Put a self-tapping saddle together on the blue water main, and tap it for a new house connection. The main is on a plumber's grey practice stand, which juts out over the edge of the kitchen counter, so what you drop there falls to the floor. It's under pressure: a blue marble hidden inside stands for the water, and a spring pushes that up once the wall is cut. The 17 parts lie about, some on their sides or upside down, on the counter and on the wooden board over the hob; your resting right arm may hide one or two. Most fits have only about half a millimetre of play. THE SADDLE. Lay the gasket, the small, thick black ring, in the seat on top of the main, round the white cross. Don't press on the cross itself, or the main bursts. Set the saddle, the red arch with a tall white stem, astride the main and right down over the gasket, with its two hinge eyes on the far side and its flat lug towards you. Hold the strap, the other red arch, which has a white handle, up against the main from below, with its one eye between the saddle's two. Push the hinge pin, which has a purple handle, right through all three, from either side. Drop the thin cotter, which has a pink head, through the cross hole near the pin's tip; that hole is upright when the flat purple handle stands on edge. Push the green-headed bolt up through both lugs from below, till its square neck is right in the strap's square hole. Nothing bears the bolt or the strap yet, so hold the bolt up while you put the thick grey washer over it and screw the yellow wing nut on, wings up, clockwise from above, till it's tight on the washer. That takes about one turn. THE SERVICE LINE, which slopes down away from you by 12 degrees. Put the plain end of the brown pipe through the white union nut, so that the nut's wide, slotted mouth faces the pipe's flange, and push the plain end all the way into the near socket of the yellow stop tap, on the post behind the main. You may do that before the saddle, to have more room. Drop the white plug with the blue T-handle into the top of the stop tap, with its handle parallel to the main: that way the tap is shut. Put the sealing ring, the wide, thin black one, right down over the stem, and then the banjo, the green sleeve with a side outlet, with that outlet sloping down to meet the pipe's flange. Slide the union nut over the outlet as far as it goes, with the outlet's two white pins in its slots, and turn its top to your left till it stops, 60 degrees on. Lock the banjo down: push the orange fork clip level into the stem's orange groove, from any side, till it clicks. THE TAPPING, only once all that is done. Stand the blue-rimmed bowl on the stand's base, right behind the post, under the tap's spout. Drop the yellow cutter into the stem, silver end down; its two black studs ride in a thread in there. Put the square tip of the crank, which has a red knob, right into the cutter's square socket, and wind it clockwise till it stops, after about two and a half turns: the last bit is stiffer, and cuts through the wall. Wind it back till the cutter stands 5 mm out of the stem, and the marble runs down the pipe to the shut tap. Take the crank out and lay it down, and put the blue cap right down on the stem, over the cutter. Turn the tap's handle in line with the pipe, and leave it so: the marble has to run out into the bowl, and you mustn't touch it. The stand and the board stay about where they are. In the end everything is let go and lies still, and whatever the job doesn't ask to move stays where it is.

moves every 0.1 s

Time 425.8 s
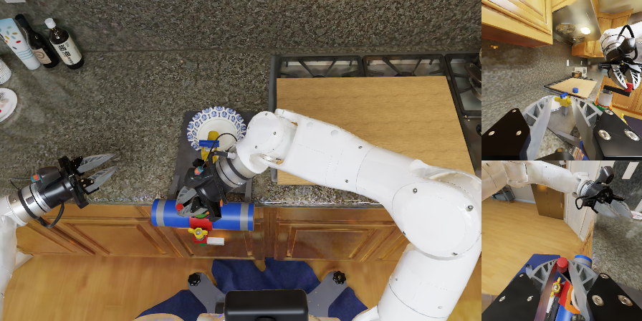C561 R452697330425561475468500595015e566627300 L413695363584504554554499416032e382672252

R482502514
R490502509
R494502508
R496502510
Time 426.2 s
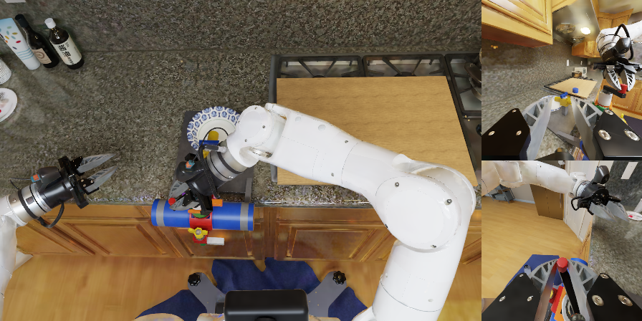C561 R448698333425561475468500595015e561629303 L413695363584504554554499416032e382672252

R496502511
R497502510
R497502510
R498502510
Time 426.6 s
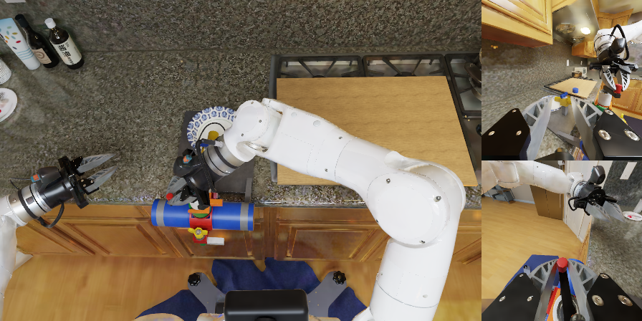C561 R446698336425561475468500595015e559630305 L413695363584504554554499416032e382672252

R498502510
R498502509
R499502507
R500501506
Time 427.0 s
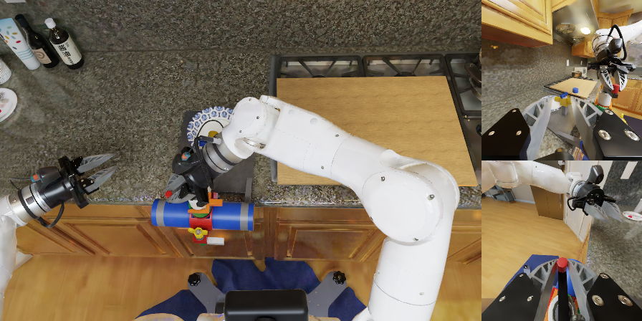C561 R446698337425561474467500595015e558631305 L413695363584504554554499416032e382672252

R500501505
R500501505
R500501505
R500501505
R500501505
R501501505
R501501505
R501501505
R501501505
R501501505
R500501504
R500501504
R507500491
R514499477
R514499476
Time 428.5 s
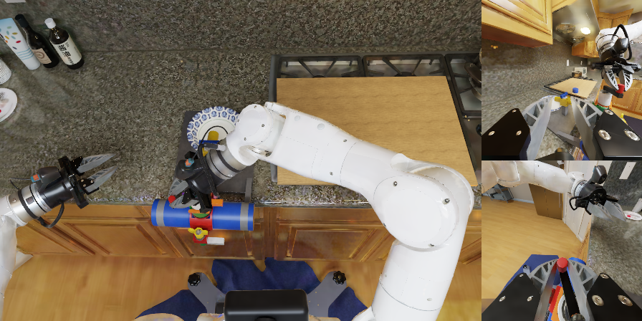C561 R448698333425562476469499595015e562629302 L413695363584504554554499416032e382672252

R518498481
R524497483
R531497488
R533497493
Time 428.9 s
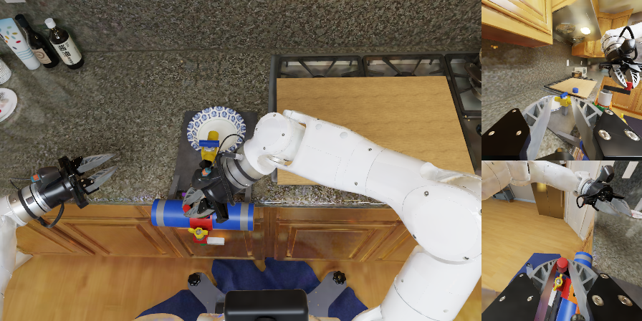C561 R459697328425562476469500595015e571627298 L413695363584504554554499416032e382672252

R533497502
R531496509
R526497517
R523496522
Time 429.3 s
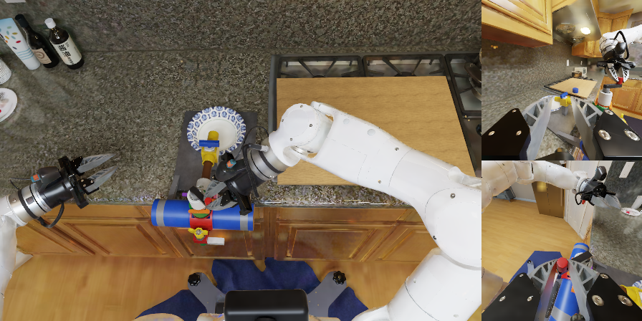C561 R470696333425562476469500595015e577628296 L413695363584504554554499416032e382672252

R515497527
R509497530
R500499530
R494499530
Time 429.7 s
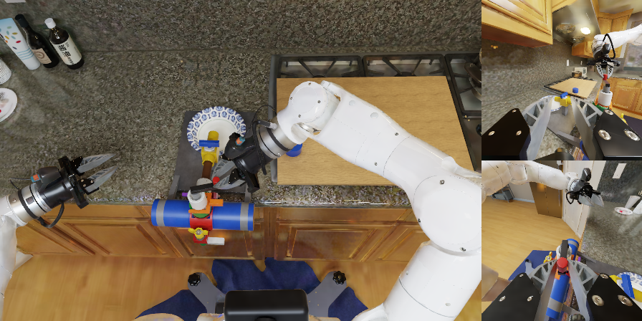C561 R473695346425562476469500595015e574632302 L413695363584504554554499416032e382672252

R485499526
R479498524
R473498517
R469498512
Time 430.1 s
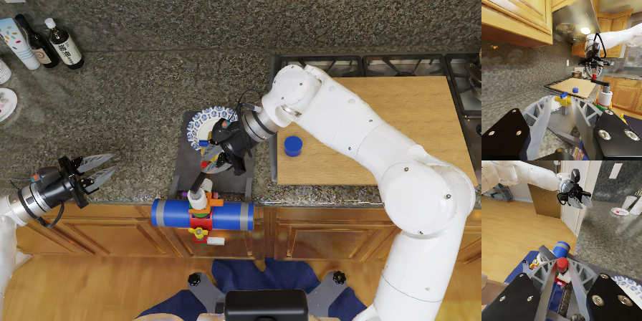C561 R464695355425562476469500595015e564635309 L413695363584504554554499416032e382672252

R467498503
R466498497
R468497487
R469497481
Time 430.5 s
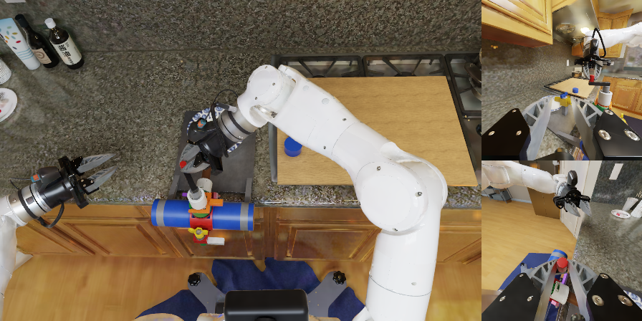C561 R452694354425562476470500595015e557636310 L413695363584504554554499416032e382672252

R476497473
R480497468
R489497464
R496497463
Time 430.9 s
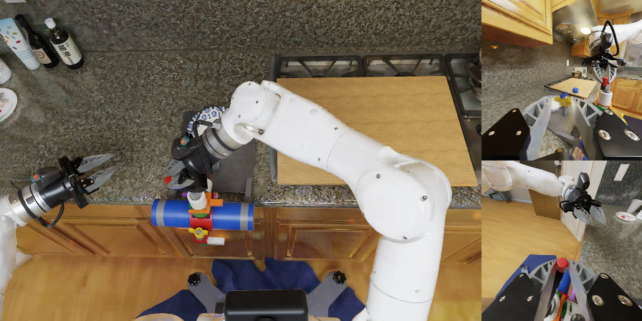C561 R445694343425562476469499595015e557631306 L413695363584504554554499416032e382672252

R505496464
R512496465
R520496470
R524497474
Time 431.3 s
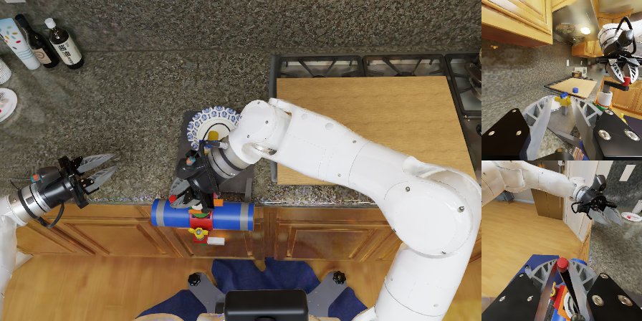C561 R451692331425562476469500595015e565627300 L413695363584504554554499416032e382672252

R529497483
R532497489
R533497498
R533497505
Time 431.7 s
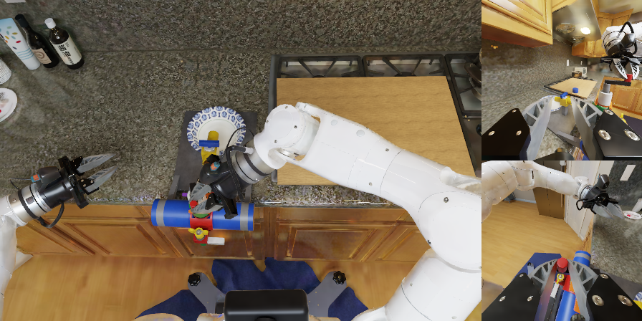C561 R464692329425562476469500595015e575626295 L413695363584504554554499416032e382672252

R529497513
R525497519
R518497525
R513498529
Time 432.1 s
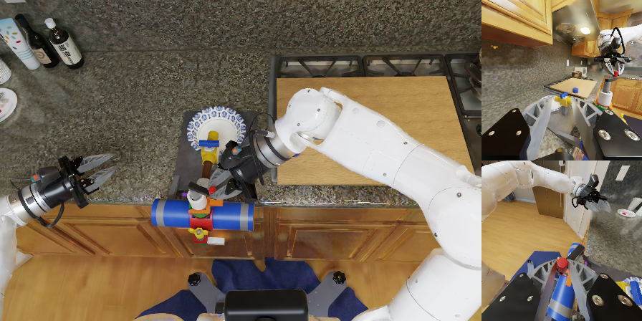C561 R473691338425562476469500595015e577628297 L413695363584504554554499416032e382672252

R504498530
R497499530
R488499528
R482498526
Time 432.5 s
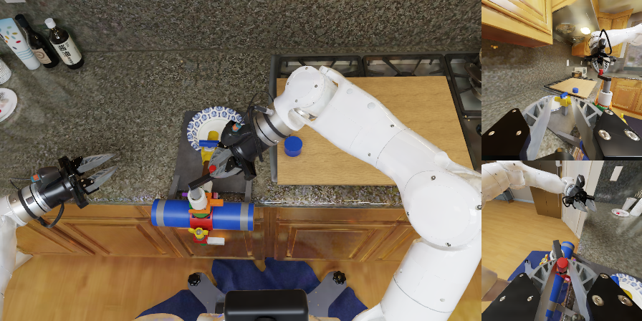C561 R471690351425562476469500595015e571632304 L413695363584504554554499416032e382672252

R475498519
R471498514
R468498506
R466498500
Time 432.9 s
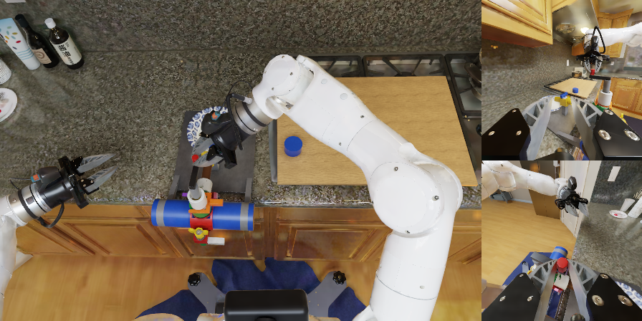C561 R460689356425562476469500595015e561635309 L413695363584504554554499416032e382672252

R466498491
R468498484
R473498476
R477497471
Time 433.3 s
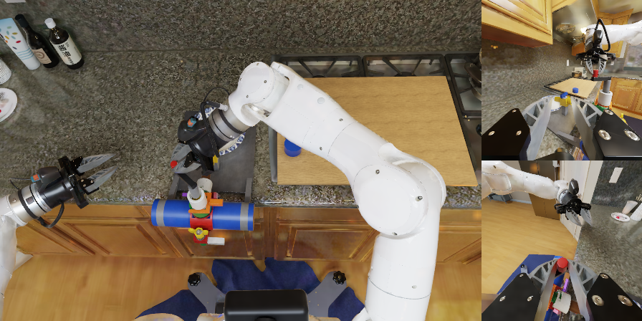C561 R448689351425562477470499595015e556634308 L413695363584504554554499416032e382672252

R485497466
R491497463
R501497463
R508496463
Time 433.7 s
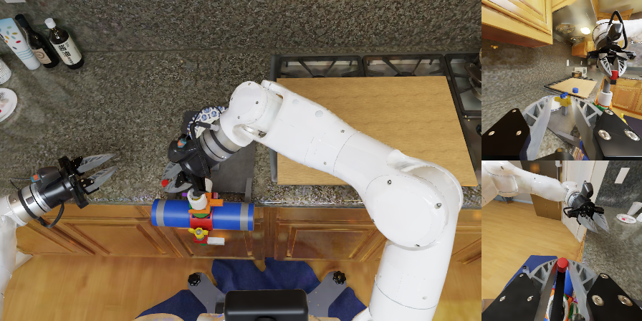C561 R446688338425562476469499595015e559629303 L413695363584504554554499416032e382672252

R517496467
R522497471
R527497479
R531497485
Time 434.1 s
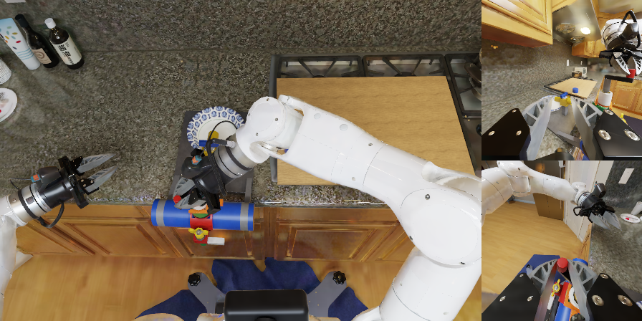C561 R455687329425562476469500595015e569625296 L413695363584504554554499416032e382672252

R533497494
R533497500
R530497509
R528497515e516509502
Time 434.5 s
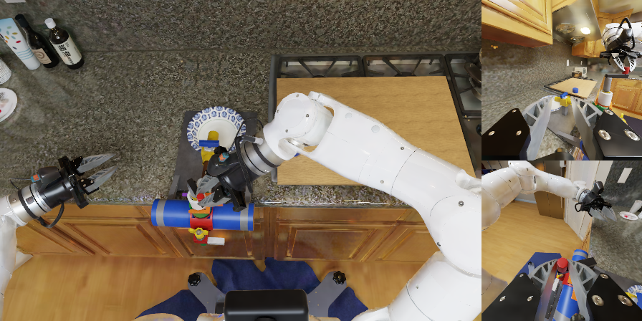C561 R468686331425562476469499595015e577626293 L413695363584504554554499416032e382672252

R521497523e508510508
R516497527
R508499516
R502500514
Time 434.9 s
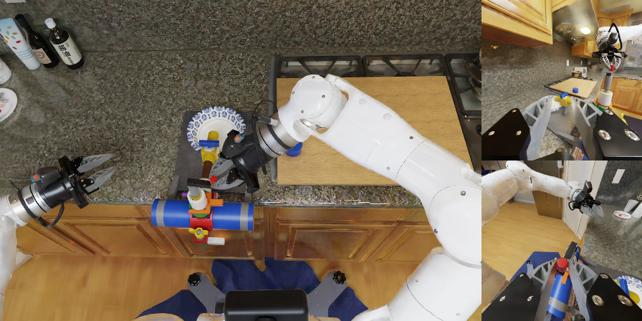C561 R473685340425562476469499595015e578629297 L413695363584504554554499416032e382672252

R499499516
R499499518
R498500509
R496500506
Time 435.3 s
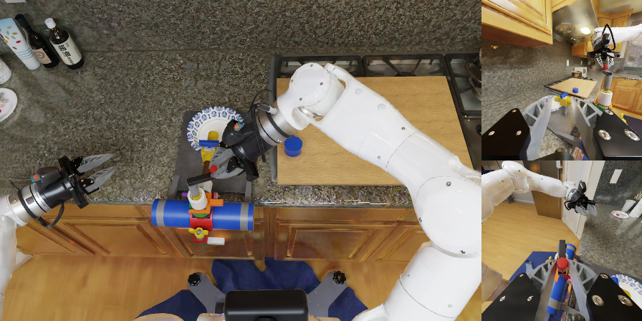C561 R473685347425562476469499595015e575631301 L413695363584504554554499416032e382672252

R495500505
R494500505
R494500504
R495500503
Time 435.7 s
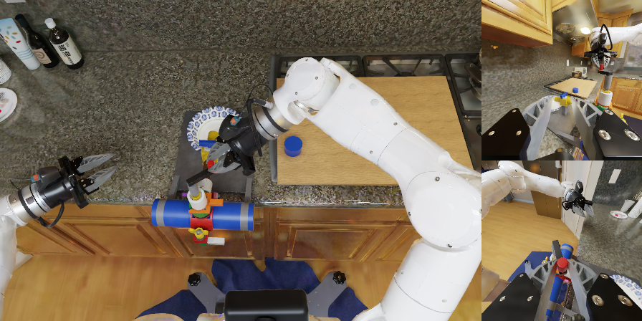C561 R471685350425562476469499595015e572632303 L413695363584504554554499416032e382672252

R495499503
R495499503
R495499502
R497500499
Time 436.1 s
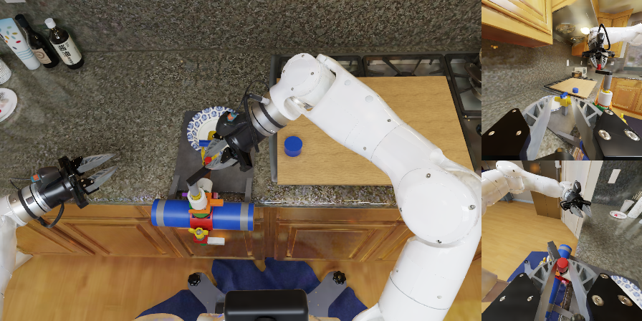C561 R470685352425562476469499595015e570632304 L413695363584504554554499416032e382672252

R499500497
R499500497
R499500497
R499500497
R499500497
R499500497
R499499497
R499499498
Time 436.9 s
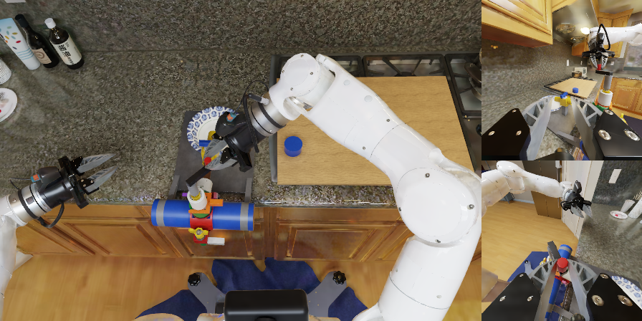C561 R470685352425562476469500595015e570633305 L413695363584504554554499416032e382672252

hold
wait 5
R500500499500500500520
R500500499500500500520
R501501500500500500514
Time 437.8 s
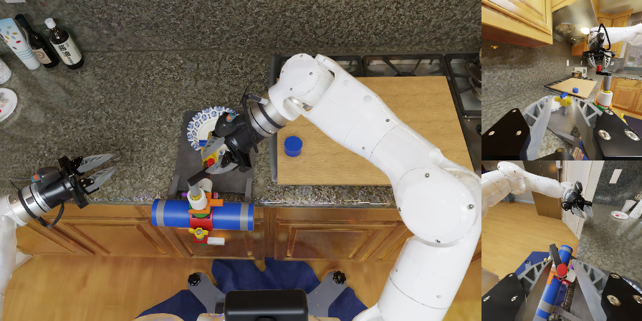C561 R469685351425561475468500595033e570633305 L413695363584504554554499416032e382672252

hold
hold
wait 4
R503498501
R505496502
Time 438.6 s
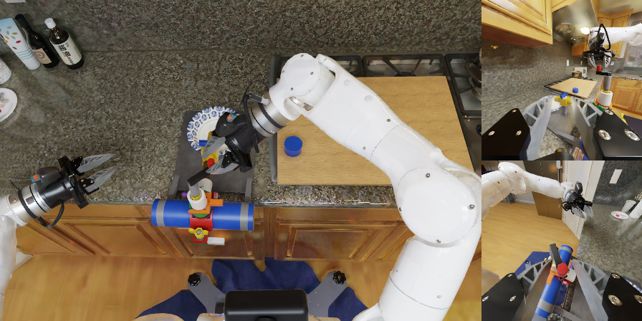C561 R470684351425561475468500595034e570633305 L413695363584504554554499416032e382672252

R512490505
R518486507
R521482509
R521482508
